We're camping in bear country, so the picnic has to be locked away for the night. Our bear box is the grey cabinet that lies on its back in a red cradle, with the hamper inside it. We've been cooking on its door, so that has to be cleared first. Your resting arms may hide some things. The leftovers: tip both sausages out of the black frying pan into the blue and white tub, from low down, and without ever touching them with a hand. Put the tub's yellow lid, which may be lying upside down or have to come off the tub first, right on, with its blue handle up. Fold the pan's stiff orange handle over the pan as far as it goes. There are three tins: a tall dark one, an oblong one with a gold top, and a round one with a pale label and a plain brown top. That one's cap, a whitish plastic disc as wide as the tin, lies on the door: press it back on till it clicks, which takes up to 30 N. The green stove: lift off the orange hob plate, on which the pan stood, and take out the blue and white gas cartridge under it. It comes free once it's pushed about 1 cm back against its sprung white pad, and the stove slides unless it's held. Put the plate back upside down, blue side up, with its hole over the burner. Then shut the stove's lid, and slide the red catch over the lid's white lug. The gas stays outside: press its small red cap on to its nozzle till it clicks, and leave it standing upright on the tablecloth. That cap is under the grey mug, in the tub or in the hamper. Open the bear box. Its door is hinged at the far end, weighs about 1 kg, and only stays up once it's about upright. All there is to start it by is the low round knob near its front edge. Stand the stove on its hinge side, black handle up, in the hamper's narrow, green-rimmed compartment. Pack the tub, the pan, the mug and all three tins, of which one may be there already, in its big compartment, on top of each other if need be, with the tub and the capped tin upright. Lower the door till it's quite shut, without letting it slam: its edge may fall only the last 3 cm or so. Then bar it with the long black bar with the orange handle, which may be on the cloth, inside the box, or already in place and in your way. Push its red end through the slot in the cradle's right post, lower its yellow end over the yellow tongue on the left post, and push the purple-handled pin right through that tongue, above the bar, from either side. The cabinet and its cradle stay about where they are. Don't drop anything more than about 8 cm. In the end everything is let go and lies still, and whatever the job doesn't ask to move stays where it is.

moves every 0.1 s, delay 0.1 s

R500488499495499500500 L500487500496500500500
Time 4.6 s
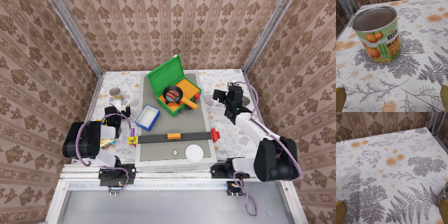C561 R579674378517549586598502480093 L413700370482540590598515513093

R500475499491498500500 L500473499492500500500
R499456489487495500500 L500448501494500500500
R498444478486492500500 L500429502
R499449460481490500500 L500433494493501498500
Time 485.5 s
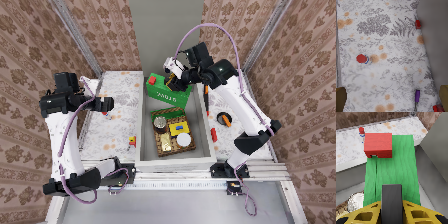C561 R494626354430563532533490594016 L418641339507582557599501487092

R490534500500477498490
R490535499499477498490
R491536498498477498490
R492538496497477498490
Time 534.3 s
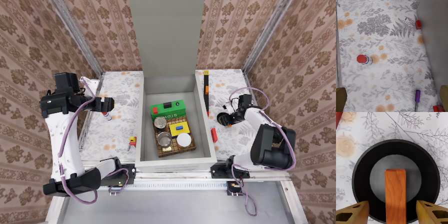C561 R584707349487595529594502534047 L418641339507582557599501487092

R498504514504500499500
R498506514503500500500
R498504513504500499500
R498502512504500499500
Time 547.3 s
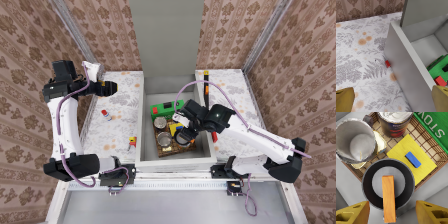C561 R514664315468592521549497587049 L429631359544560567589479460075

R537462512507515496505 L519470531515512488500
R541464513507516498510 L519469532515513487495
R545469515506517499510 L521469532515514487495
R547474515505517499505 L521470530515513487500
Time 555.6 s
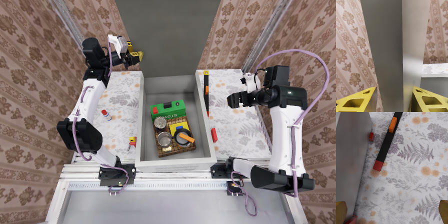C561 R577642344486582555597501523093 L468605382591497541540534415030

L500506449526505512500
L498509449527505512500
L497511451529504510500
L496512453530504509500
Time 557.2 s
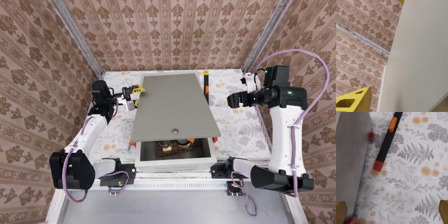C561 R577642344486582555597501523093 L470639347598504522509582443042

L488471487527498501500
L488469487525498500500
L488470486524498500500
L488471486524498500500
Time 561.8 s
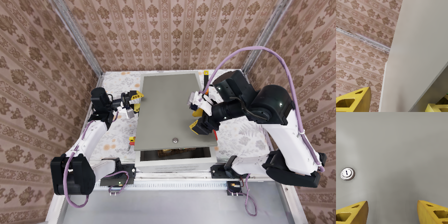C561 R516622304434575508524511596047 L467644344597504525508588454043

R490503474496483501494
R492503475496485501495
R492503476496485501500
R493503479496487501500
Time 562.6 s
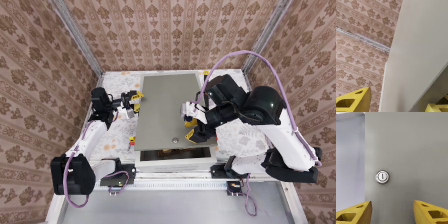C561 R510622295432572490501514599041 L467644344597504525508588454043

R496504484496491499500
R497502485497492500500
R500501488497494500500
R501501490498495500500
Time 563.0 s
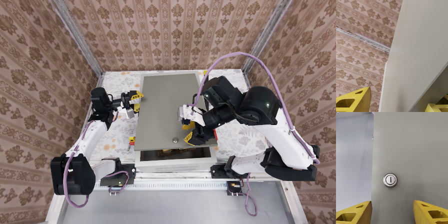C561 R509623292433572486496515599041 L467644344597504525508588454043

R501501492498496500500
R501502492498496500500
R501501492498496500500
R501502493498497499500
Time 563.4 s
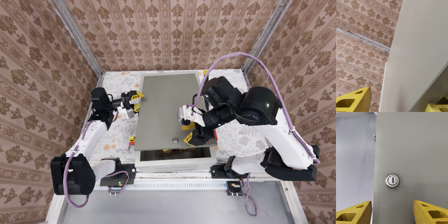C561 R509623292432572485494516599041 L467644344597504525508588454043

R502502495498498499500
R502502497
R501502499
hold
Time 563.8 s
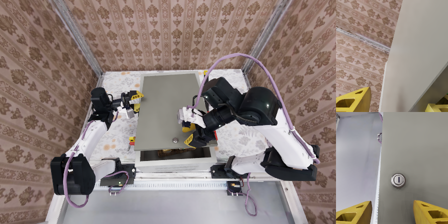C561 R509623290433572482492517598041 L467644344597504525508588454043

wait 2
R497504501499501499500
R495506501498501498500
R490509502497501497500
R486511503496501497500
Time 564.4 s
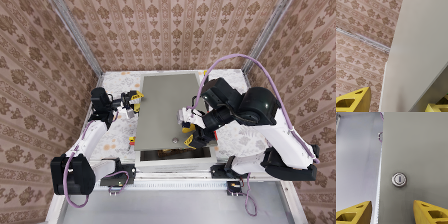C561 R509624290434572481491518598041 L467644344597504525508588454043

R483513504495502496500
R482512505495503496500
R484506505496503498500
R485504505497503499500
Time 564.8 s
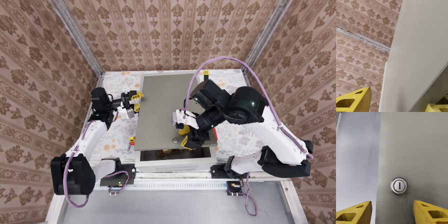C561 R506628290438575477491523597041 L467644344597504525508588454043

R486503505498503500500
R488500504499503501500
R490499505500503502500
R491498505500503502500
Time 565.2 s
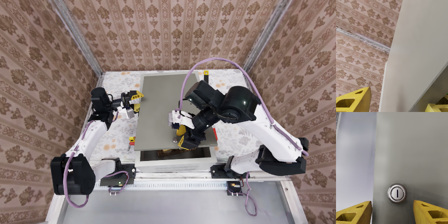C561 R504630290440576475493526596041 L467644344597504525508588454043

R492498505500502502500
R492498505500502502500
R492500504501502502500
R492501504501502503500
R494504502
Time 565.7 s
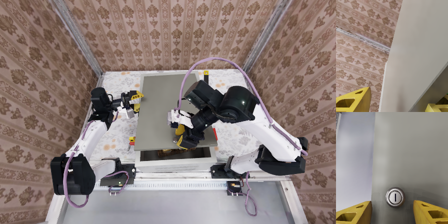C561 R503630290439576475493526596041 L467644344597504525508588454043

R496505500
R498502499
R500501498
R502501498
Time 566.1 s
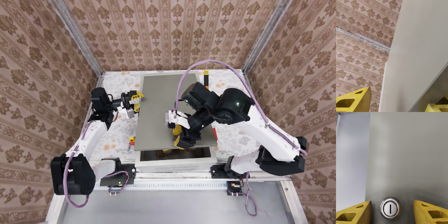C561 R501632291438575476493526596041 L467644344597504525508588453043

R503501498
R503501498
R504501498
R504501498
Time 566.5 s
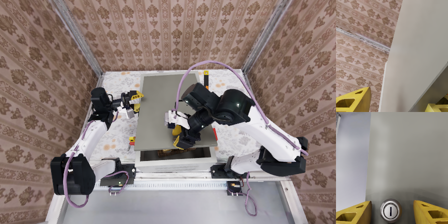C561 R500632291437574476493526596041 L467644344597504525508588453043

R504501499
R504501499
R504501499
R504501499
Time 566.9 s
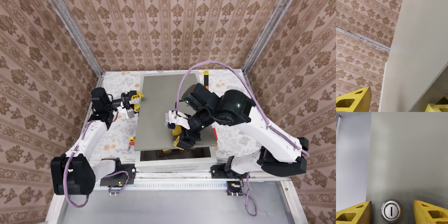C561 R500632290437574476493525596041 L467644344597504525508588453043

R504501500
R503501500
R503501500
R503502500
R503501500
R502501500
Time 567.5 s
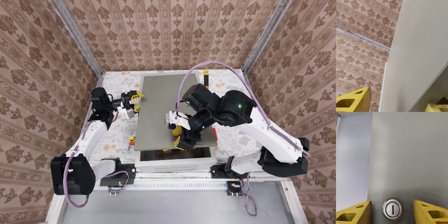C561 R501631290437574477493525597041 L467644344597504525508588453043

R502501500
hold
R501501500499500498460
R500501501500500499460
R500500502500500499483
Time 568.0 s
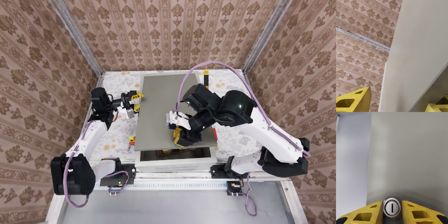C561 R501632290437574477494525597018 L467644344597504525508588453043

R500500500499500499483
R500500500499500499483
hold
hold
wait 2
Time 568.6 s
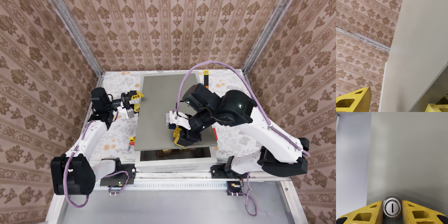C561 R501631290437574477494525597018 L467644344597504525508588453043

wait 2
R500500500 L500500498504501500500
R500499500 L499500496508501501500
R500497500498499499490 L499500492513502501500
R500495500 L499500489516502501500
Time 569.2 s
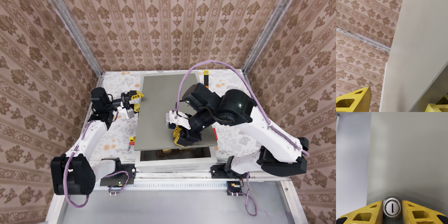C561 R501631290438575477494525597018 L467644344597504525508589455043

R500496500 L499502489514502501500
R500498499 L498504487514502501500
R500498499499499501490 L498506484513503501500
R500498499 L498507484512503501500
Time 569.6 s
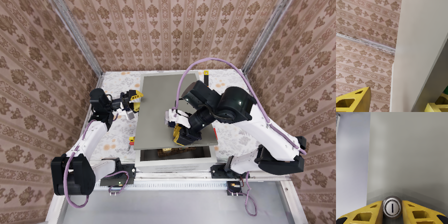C561 R501630291438575476495526596018 L467642344597501525507594466043

R500498499 L499508483510503501500
R500498499 L499508482509503501500
R500498499 L500508484507503501500
R500498499 L501509485504503501500
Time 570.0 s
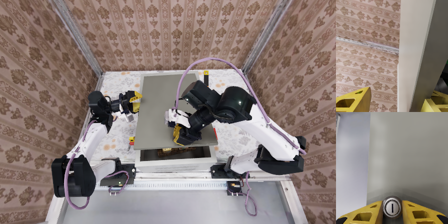C561 R501630291439575476495526596018 L466642342597499525507596474043

L502510487503504501500
L502510487502504501500
L502510487502504501500
L502510487502504501500
L502510489501503501500
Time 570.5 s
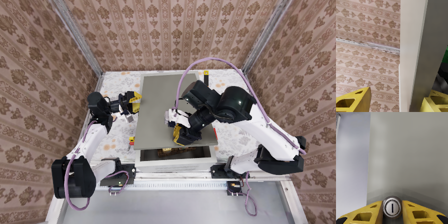C561 R501630291438575476495526596018 L466641342597499525507597476043

L503510490501503501500
L503510492499503501500
L503511496497502501500
L502512499495502500500
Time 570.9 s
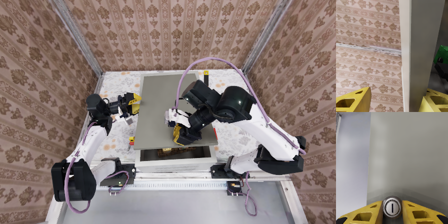C561 R501630291438575476494527596018 L466641339597498523506598483043

L502511500493501500500
L501511501492500500500
L501512504492499500500
L500512504491499500500
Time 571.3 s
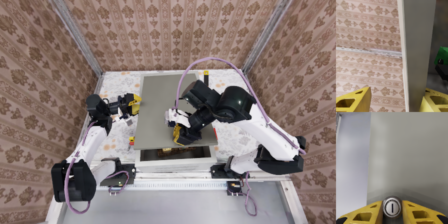C561 R501630291438575475494527596018 L466641338598498522505599485042

L500512505491499500500
L500511505492499499500
L500508504493499499500
L500507504495499499500
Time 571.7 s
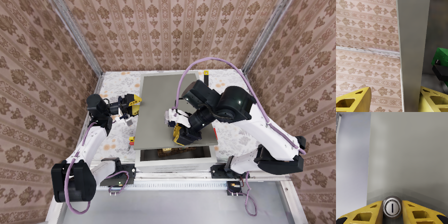C561 R501630291438575475494527596018 L466642338598499522505598482042

L500504504496499500500
L500503503497499500500
L500502502
L500500502
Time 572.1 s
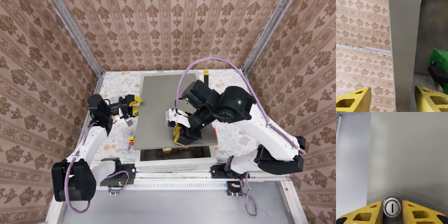C561 R501630291438575475494527596018 L466644338598500521505597478042

L500499502
L500499502
L500499502
L500498502
L500498501
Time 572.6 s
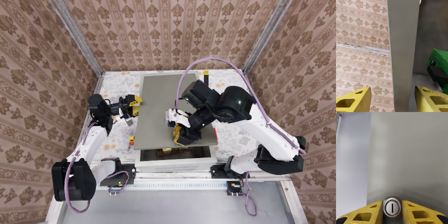C561 R501630291438575475494527596018 L466644338598500522505597477042

L500498501
L500498500
L500498500
L498502499500498500500
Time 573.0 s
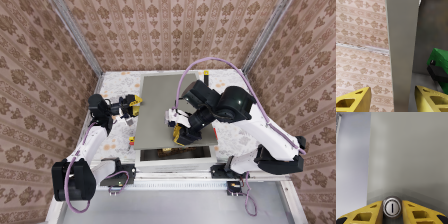C561 R501630291438575475494527596018 L466644339597500522505597477042

L495506498499496500500
L484506498499489499500
L473507497498482499500
L465503498497477499500
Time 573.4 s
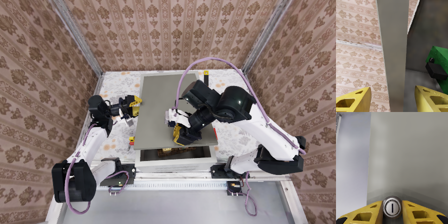C561 R501630291438575475494527596018 L464645339596500527506597477042

L463501500494475498500
L468503503488477496506
L472506506482478493506
L476507508479480491508
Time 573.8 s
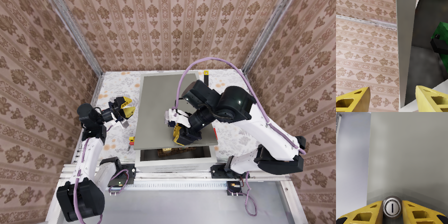C561 R501630291438575475494527596018 L454643338587500550512597479046

L477505509477481490505
L477502510478481490507
L478496510479481490505
L478492509481481490507
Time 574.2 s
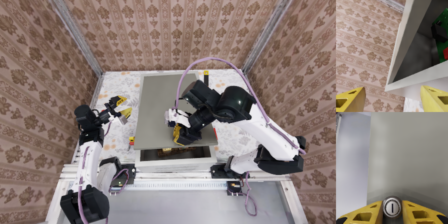C561 R501630291438575475494527596018 L448646341577506564525589462055

L478492507481481490505
L478493506481480490506
L479493505481480490500
L480493503481480490506
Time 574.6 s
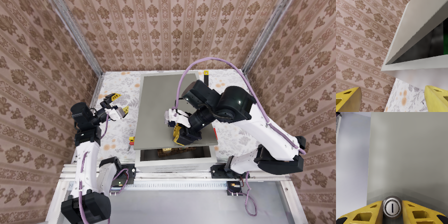C561 R501630291438575475494527596018 L442645344565514575539579452062

L480494501482480490505
L481494500482481490527
L482494499482481490525
L483493498483481490513
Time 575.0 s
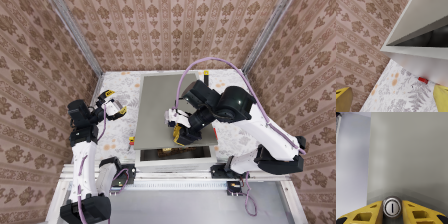C561 R501630291438575475494527596018 L437644345551525582554565447085

L483495497482481490500
L485497496482481490500
L486497495482482490500
L486498496482482489500
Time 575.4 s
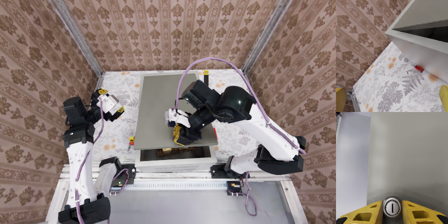C561 R501630291438575475494527596018 L432642344538536585567553448092

L486499496482481489500
L487498495483481489500
L487497494483481490500
L486496494484481490500
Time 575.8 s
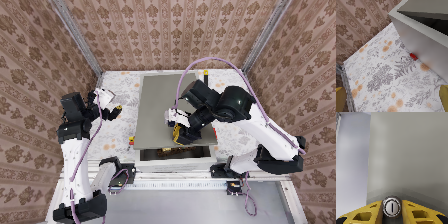C561 R501630291438575475494527596018 L428642343527550582580537452092

L486496495484481490500
L487497494484481490500
L487496494484481490500
L488496493484481490500
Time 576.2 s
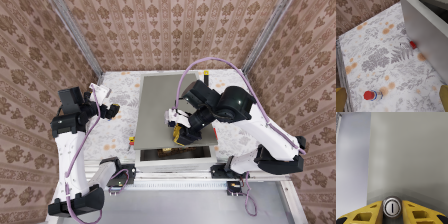C561 R501630291438575475494527596018 L424642342517563576590522461092

L489497493484482490500
L493497493489486492500
L493497494491488493500
L493497494491488493500
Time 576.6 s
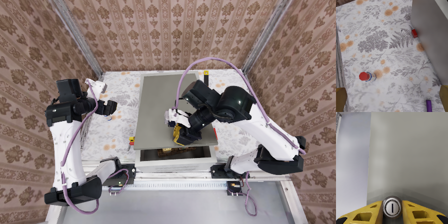C561 R501630291438575475494527596018 L421642341511575566596510473092

L493495497493488494500
L493495497494489494500
L493495497495489494500
L494495498497492495500
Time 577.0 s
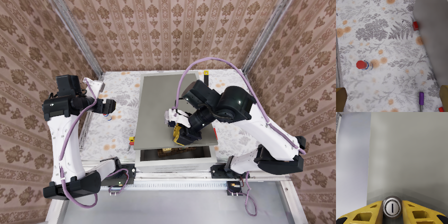C561 R501630291438575475494527596018 L420642339509580559598504480092

L495495500499494497500
L496495500501495498500
L497494502502496498500
L497493503503497498500
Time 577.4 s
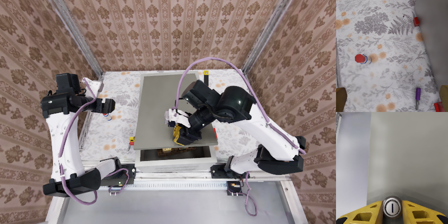C561 R501630291438575475494527596018 L419643338508583555599501484092

L497493503504497498500
L498494503503497499500
L500495503503499499500
L501495503
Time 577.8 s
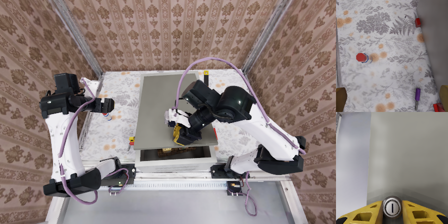C561 R501630291438575475494527596018 L418642338507583556599500487092

L501496503
L501496503
L501496503
L501496503
L501497503
L501497502
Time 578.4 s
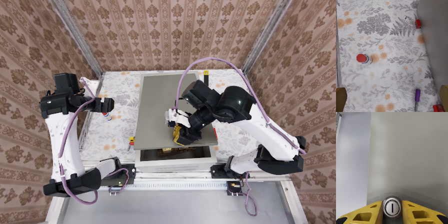C561 R501630291438575475494527596018 L418642338507582557599500487092

L501498501
hold
hold
hold
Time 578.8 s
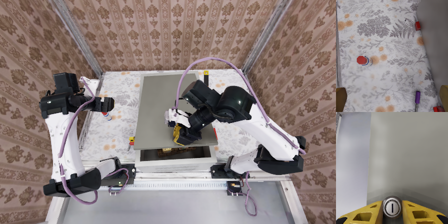C561 R501630291438575475494527596018 L418641339507581558599500487092

hold
R500506499502501501490
R500513497505502502490
R500522496508502502490
R499526497510503502490
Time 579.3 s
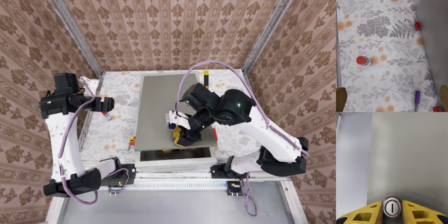C561 R501633290438575476493525597018 L418641339508581558599500487092

R499527497510504502490
R499527498510504502490
R499527498510504502490
R499527499510504502490
